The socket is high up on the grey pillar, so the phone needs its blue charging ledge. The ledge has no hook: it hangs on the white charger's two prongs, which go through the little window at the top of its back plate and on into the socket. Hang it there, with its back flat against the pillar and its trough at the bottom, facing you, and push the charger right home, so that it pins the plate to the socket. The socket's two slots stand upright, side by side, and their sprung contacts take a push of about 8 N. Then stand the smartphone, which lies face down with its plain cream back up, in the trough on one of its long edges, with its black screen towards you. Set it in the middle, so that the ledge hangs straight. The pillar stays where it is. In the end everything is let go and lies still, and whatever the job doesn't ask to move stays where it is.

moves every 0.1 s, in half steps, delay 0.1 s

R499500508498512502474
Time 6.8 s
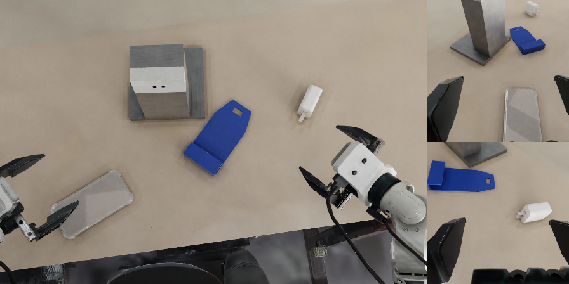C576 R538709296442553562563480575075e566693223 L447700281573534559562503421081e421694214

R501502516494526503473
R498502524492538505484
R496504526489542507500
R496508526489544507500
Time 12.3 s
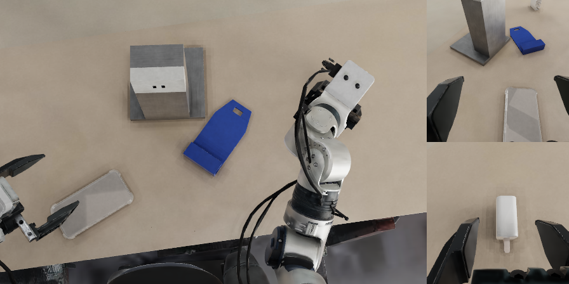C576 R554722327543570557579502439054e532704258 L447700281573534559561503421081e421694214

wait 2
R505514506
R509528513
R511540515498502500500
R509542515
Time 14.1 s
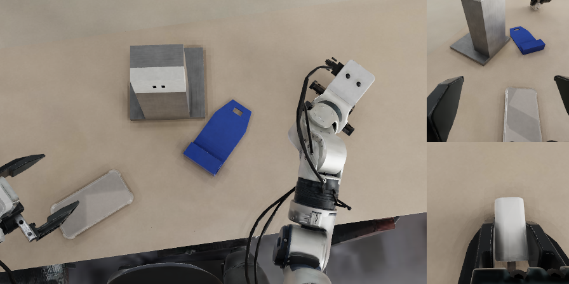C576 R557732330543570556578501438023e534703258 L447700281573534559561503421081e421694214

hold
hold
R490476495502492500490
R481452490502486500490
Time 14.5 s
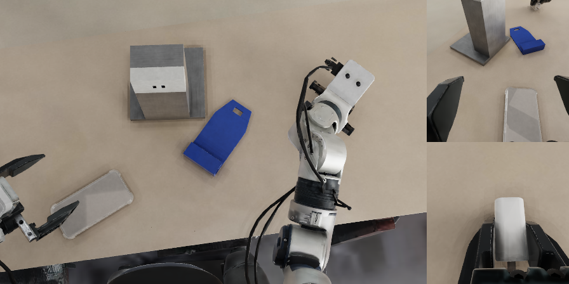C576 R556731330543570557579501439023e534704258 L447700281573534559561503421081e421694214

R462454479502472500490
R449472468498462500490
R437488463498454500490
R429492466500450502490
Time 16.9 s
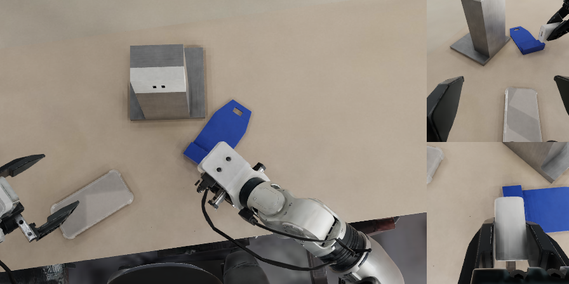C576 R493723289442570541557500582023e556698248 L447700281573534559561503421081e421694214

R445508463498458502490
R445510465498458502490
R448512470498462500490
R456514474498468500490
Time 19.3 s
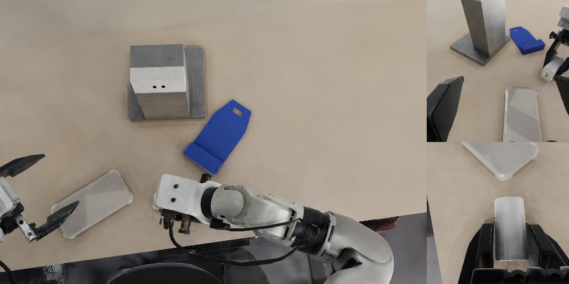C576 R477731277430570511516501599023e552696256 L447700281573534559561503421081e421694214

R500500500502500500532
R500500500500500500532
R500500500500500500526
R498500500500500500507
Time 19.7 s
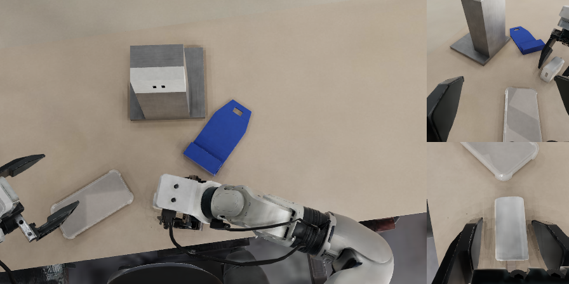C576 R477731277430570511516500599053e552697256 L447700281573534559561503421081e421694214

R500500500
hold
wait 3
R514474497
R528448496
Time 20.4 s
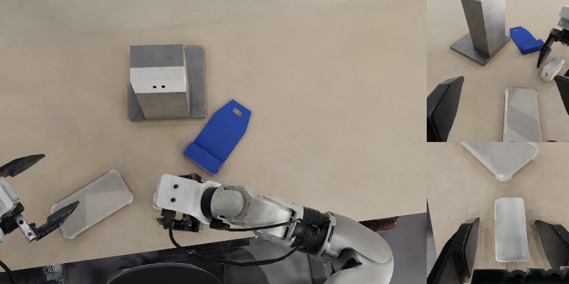C576 R479729277430571511516500599054e554695256 L447700281573534559561503421081e421694214

R542434505500510502500
R545436518501518506500
R547458534501530508500
R548474546503536508500
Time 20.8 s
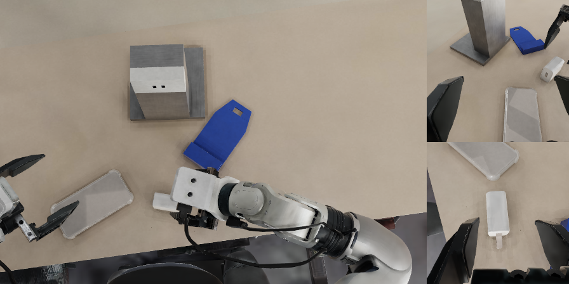C576 R487721281430569521528500596054e558693254 L447700281573534559561503421081e421694214

R529488535501526506500
R527496534503524506500
R527502534501524506500
R531508537502526504500
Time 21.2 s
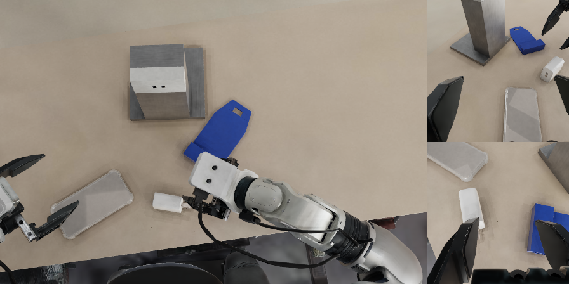C576 R491720286431566530540500592054e560693250 L447700281573534559561503421081e421694214

R524504530504518502500
R520506524502514502500
R518508522502514502500
R518510520502514502500
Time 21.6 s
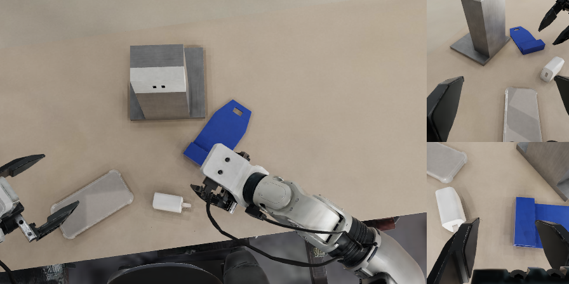C576 R494721290434565538550500587054e561694247 L447700281573534559561503421081e421694214

R515510517502512502500
R513508515502510502500
R513508515502510502500
R513508515502510502500
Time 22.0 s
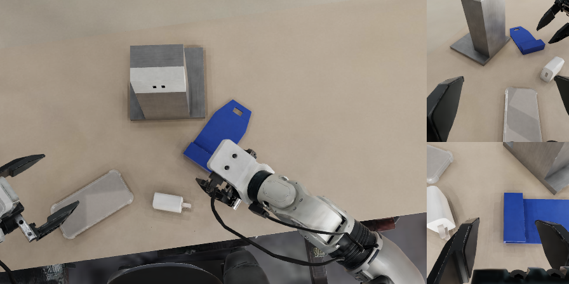C576 R496723293435564542554500584054e562694246 L447700281573534559561503421081e421694214

R509504511500508500500
R505502506
R504502502
hold
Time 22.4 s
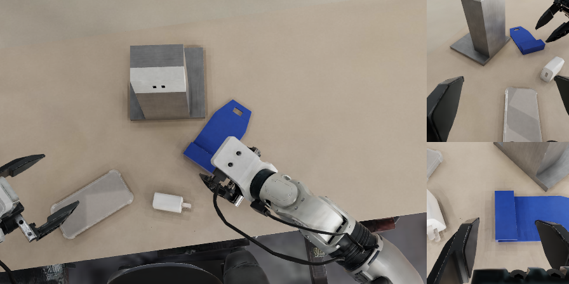C576 R497723294437564544556499583054e561695246 L447700281573534559561503421081e421694214

hold
R494514505
R487526511500500502500
R483534513
R483536513
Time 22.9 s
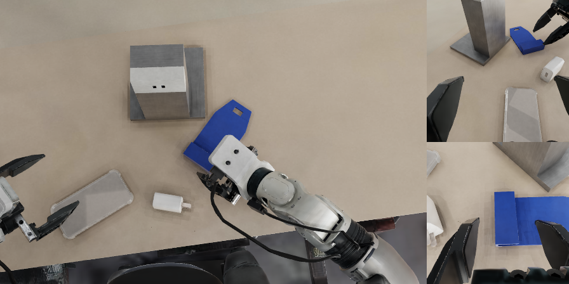C576 R495727296436563544557500582054e559697246 L447700281573534559561503421081e421694214

R485530511
R487524509
R492518505500500500500
R494512503
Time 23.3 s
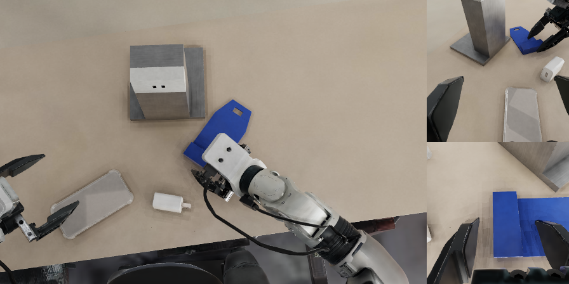C576 R493731297437563544557500582054e557698247 L447700281573534559561503421081e421694214

R496506500
R498504500
R496500500502498500460
R498502498502498500460
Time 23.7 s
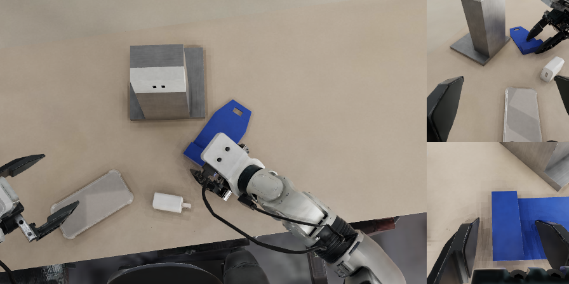C576 R493732298437563544558500582033e557699247 L447700281573534559561503421081e421694214

R496500498500498500460
R498500498500498502476
R498500498500498500476
R498500500500500500476
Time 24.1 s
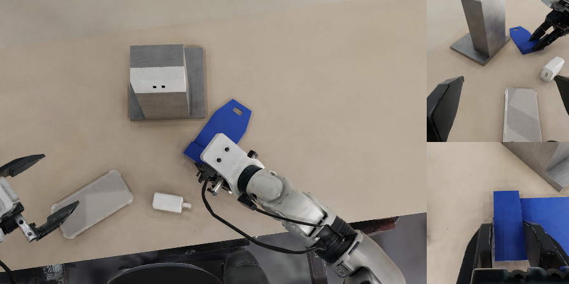C576 R493731297436563544557501582025e557699247 L447700281573534559561503421081e421694214

hold
hold
hold
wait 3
R500472498506498499490 L506504499500506500473
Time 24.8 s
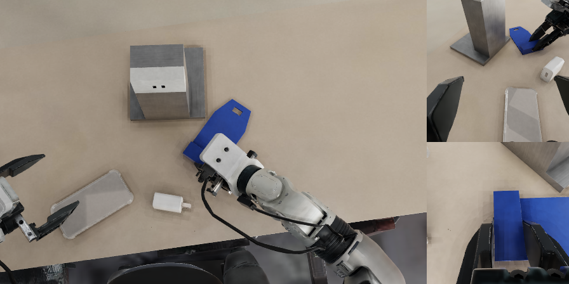C576 R493731297436563544557500582025e557698247 L447700281574534559561503421075e420694215

R500444498512496497490 L514510499498510502473
R500438498527492492490 L522516498498516504485
R500452500537490489490 L526520496498520504500
R500470500543490486490 L528522496498522504500
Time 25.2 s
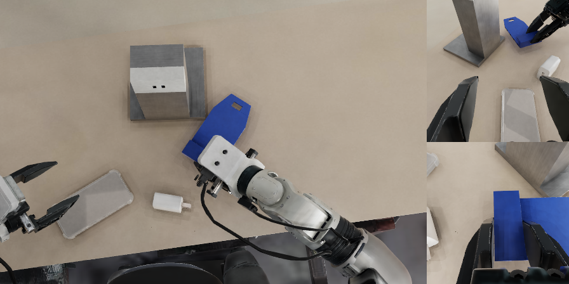C576 R493724296437561549553488584025e559696247 L450702281577535553555503417055e420694216

R498476500545488486490 L528524496498522506500
R498476500545488486490 L528524496498522506500
R498476500545488486490 L529524494496522506500
R498476500545488486490 L529524494496522504500
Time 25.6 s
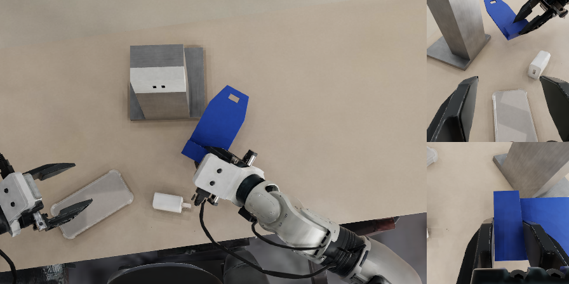C576 R493721296439553559545462581025e561695246 L454705280583537542544503410055e420695219

R498478500547488486490 L529524494496524506500
R498478502547486486490 L531524495498524504500
R496478502545486486490 L531526495498524506500
R496478502546488484490 L531526495498522504500
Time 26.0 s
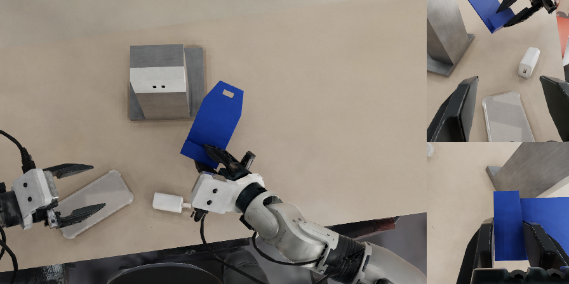C576 R492719296438540567534436569025e563693245 L460709280587541528530502405055e420695224

R498480504546488484490 L531524495496522504500
R500478504546488484490 L531524495496522504500e498494528
R500480506546486484490 L531524495498524504500e496492530
R498478506546486484490 L531524495498524504500
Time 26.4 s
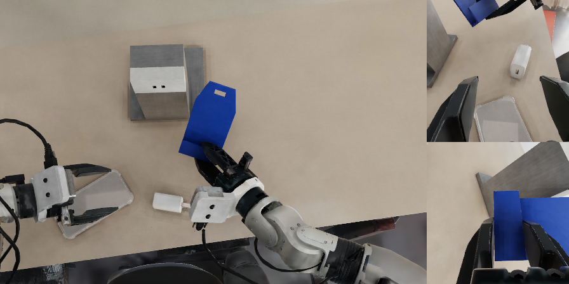C576 R492716297437529572524420554025e564691245 L464713279588543517518501402055e420695228

R498480506546486484490 L532520497498522502500
R498480506546488484490e500500500 L531522495496522504500
R497482508546488484490e500502500 L531524495496524504500
R497480510548488484490 L529524494498524504500
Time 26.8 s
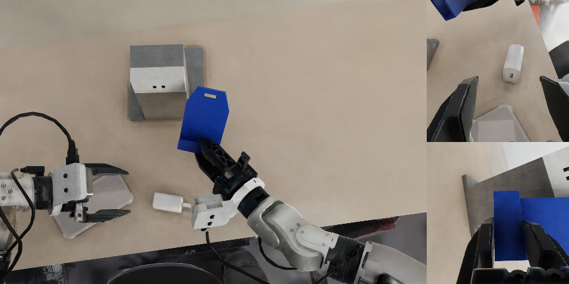C576 R492713299433516573513406533025e564691246 L469716278589544505505500400055e421695233

R497482508544488484490 L529522494498522504500e503494532
R498488504531490489490 L520516496498516504500e498488522
R498490504525492490490 L518512496498514502500
R500492506525492490490 L518508498498512500500
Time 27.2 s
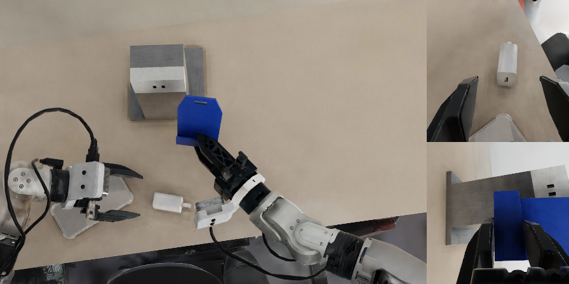C576 R492712300430506571505401514025e564690247 L472720277588547494494498400055e422695238

R500490506525492490490 L518506500500512500500
R500492504521494492490 L514506499500510502500
R502492504521494492490 L514508499500510502500e500490518
R501490506525494490490 L514508499502512502500e500488520
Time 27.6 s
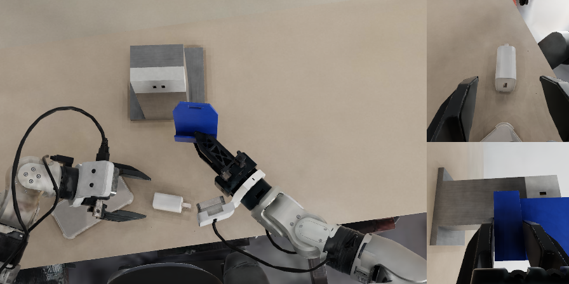C576 R492710301427500568499400499025e563690249 L474722277587548488488497401055e423695241

R501490506525494490490 L514506499500510500500
R502494504517496493490 L512502501500506498500
R502498502508498497490 L508496503
L506494502
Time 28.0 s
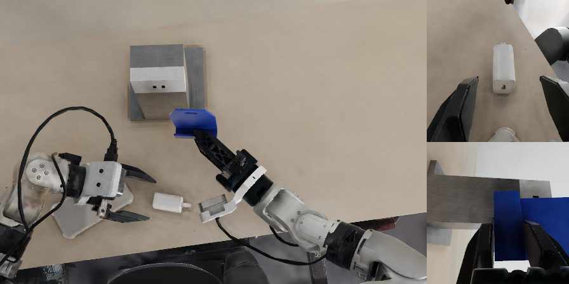C576 R492709302426497567496401491025e563690249 L475723277586548485485496401055e423694242

L504492504
L504494504
L504494504
L504494502
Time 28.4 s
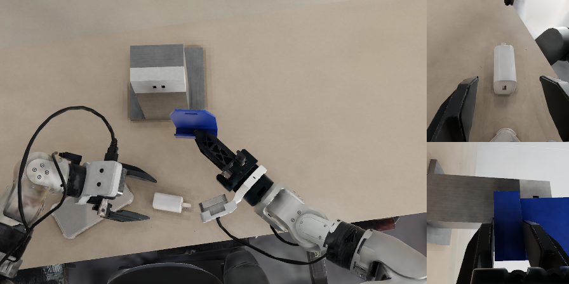C576 R492709302426497567496401490025e563690249 L475723277586548485485497401055e423694243

L504496500
hold
hold
hold
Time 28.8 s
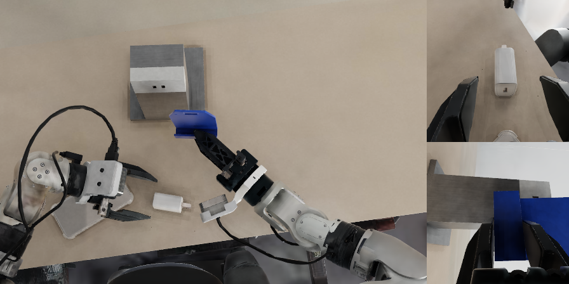C576 R492709302425496567496401490025e563690249 L476722277587547485484497401055e424695243

L510512499
L520526498498500500500
L526538498498500502500
L524542498498500504500
L518536498
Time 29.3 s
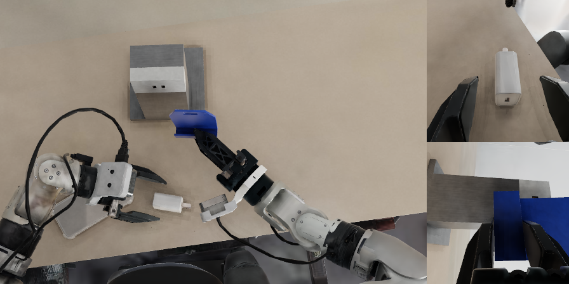C576 R492709302425496567496401490025e563690249 L481727276587546483484495401055e426697244

L514530499498500504500
L508522499
L506516499
L502510500e498494506
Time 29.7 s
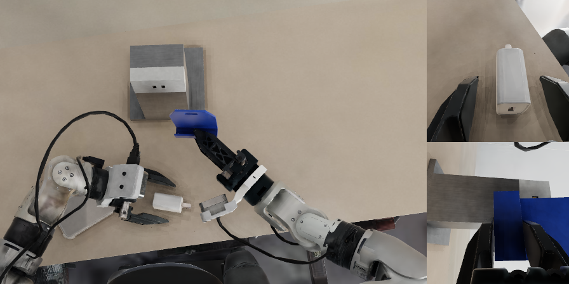C576 R492709302426496567496401490025e563690249 L482730276587547483484494401055e428698244

L500508500e496494506
L500504498500502502460
L500502498500500500460
L498502500500500500460
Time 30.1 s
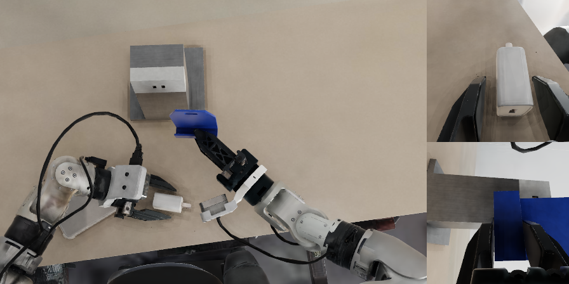C576 R492709302426496567496401490025e563690249 L483731276586548483483494402023e428698245

L498502500500500500478
L498502500500500500478
L498502498500500502478
hold
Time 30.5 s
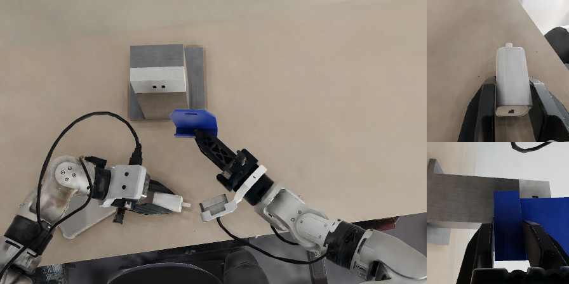C576 R492709302426496567496401490025e563690249 L483731276586548483483495402023e428698245

hold
hold
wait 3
L498470500498496496490
L496440498495494492490
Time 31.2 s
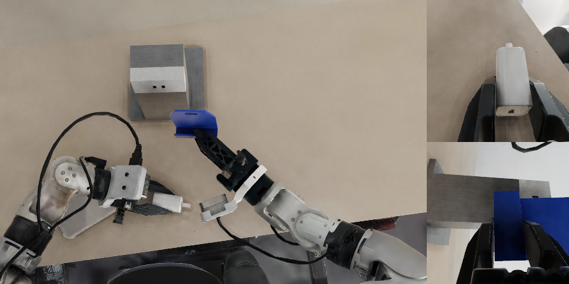C576 R492709302426496567496401490025e563690249 L482729276586548483484493401023e426697243

L494420498490484479490
L494420496487478469490
L492430495485474465490
L492432499487474463490
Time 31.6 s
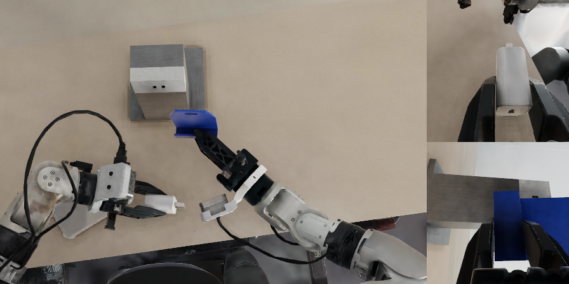C576 R492709302426496567496401490025e563690249 L480718274594533491496485401023e422695238

L492434501485472463490
L490436501485472463490
L492436503483472464490
L494438505483472464490
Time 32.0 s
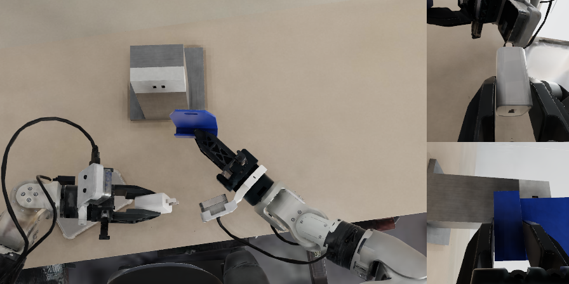C576 R492709302426496567496401490025e563690249 L479709273599513505509474404023e421695231

L496440506483474466490
L496444506481474466490
L498446506481474466490
L497448508479474466490
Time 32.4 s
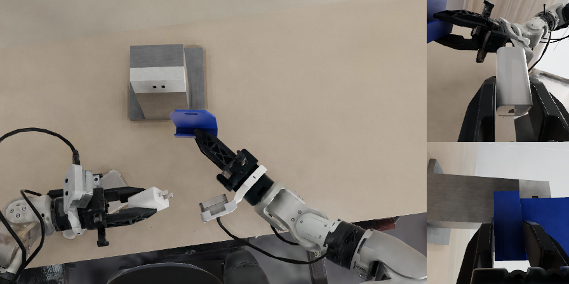C576 R492709302426496567496401490025e563690249 L479702274598499519517461410023e420695225

L501448508479474468490
L503450510477474468490
L505452510475474468490
L507454511475476468490
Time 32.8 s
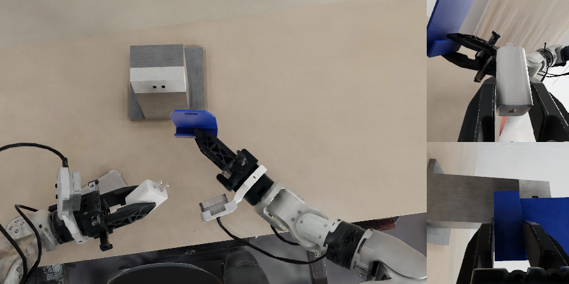C576 R492709302426496567496401490025e563690249 L479694276592485537523443421023e421696219

L509456511473476468490
L511458511473478468490
L513462513470478469490
L515466515470478469490
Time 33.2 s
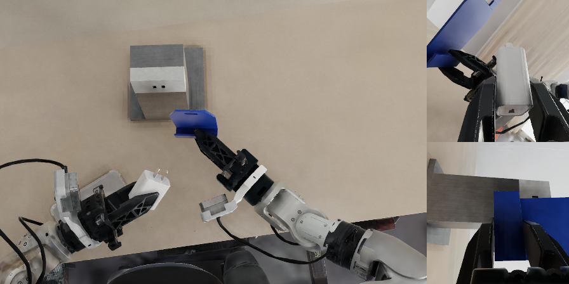C576 R492709302426496567496401490025e563690249 L481689278583479551522428434023e424698216

L519468516468480471490e531530487
L521470516468480469490
L525474514466482471490
L527476516466482471490
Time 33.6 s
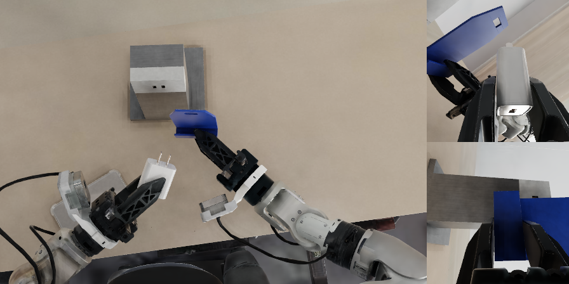C576 R492709302426496567496401490025e563690249 L484684282570477568517413454023e430704215

L531478517464484471490
L533478519464486473490
L523486510475492482490
L521490508479494484490
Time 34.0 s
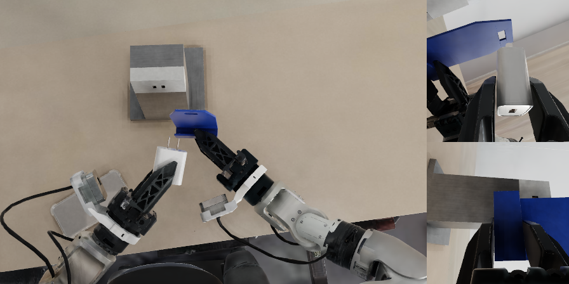C576 R492709302426496567496401490025e563690249 L488681286561482577509405471023e438709217

L521494508479494484490
L523488508481494482490
L520492506485496487490
L518494503487496489490
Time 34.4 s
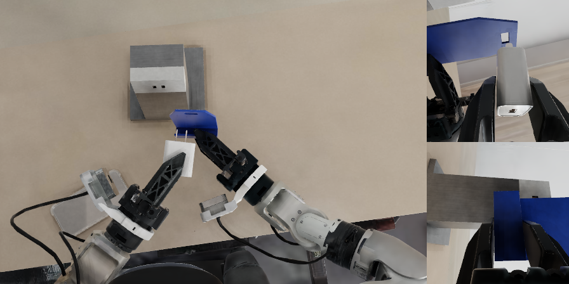C576 R492709302426496567496401490025e563690249 L491680288557486581503402481023e443711219

L518492503487496489490
L518490503487496489490
L518490505487496489490
L514492501491496491490
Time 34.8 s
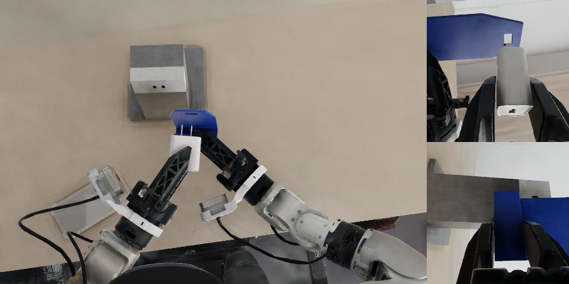C576 R492709302426496567496401490025e563690249 L492679290553490584498401489023e448713221

L510494499497500494490
L508496495
L508496495
L508496495
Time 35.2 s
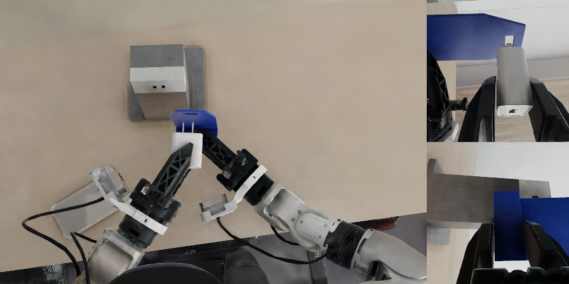C576 R492709302426496567496401490025e563690249 L493679291551491585497400491023e450713222

L508496495
L506496497
L504498496
hold
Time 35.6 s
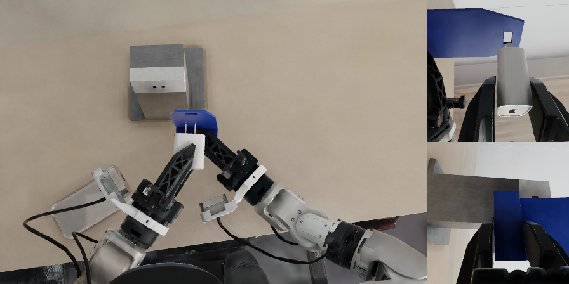C576 R492709302426496567496401490025e563690249 L494679290552490585496401491023e450713222

hold
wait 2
L498498506
L497498512
L499498516
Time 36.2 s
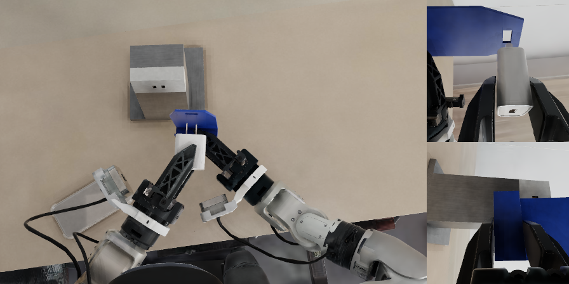C576 R492709302426496567496401490025e563690249 L494678291553489584495401490023e450713222

L499502516
L499504516
L499504514
L499502516
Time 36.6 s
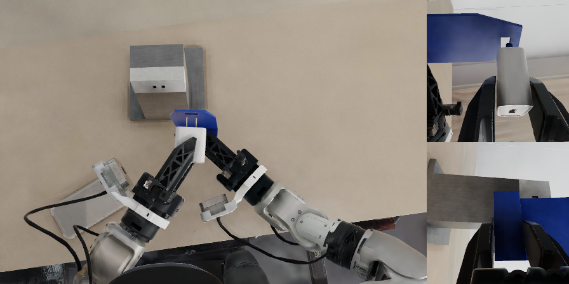C576 R492709302426496567496401490025e563690249 L494678293553489584495401490023e450713225

L499502518
L499502516
L499500516
L499500516
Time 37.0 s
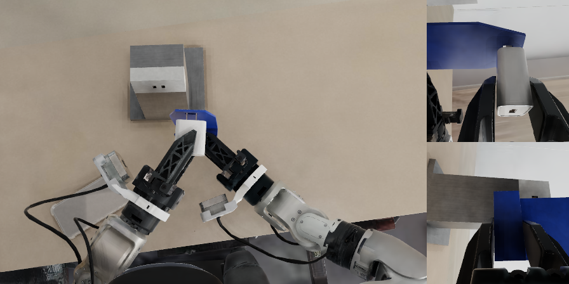C576 R492709302425496567496401490025e563690249 L494678296553489584495401490023e451714227

L499500514e511502507
L499502510e512502503
L500502504
hold
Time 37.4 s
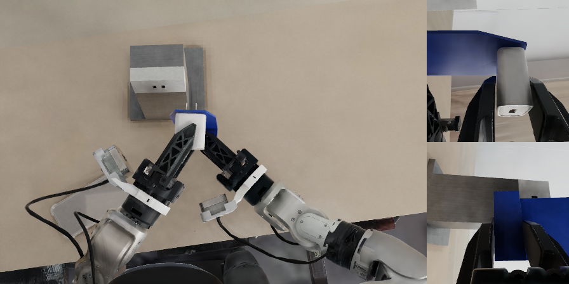C576 R492709302425496567496401490025e563690249 L494677297552489585495401490023e452714228

hold
hold
R500502500498500500530
R500500500498500500530
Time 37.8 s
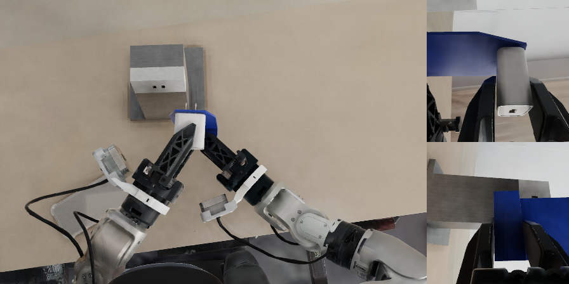C576 R492709302425496567496401490029e563690249 L493678297552490585495401491023e452714228

R500500500500500500525
R500500500500500500506
hold
hold
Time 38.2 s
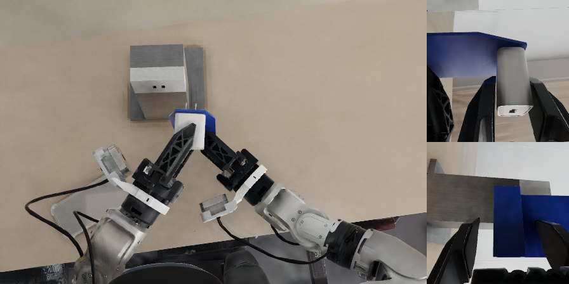C576 R492709302425497567495401490053e564689248 L493678297552490585495401491023e452714228

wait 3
R511500489
R522500478
R531500466
R533498465
R525494468506494502527 L484520501502496500490
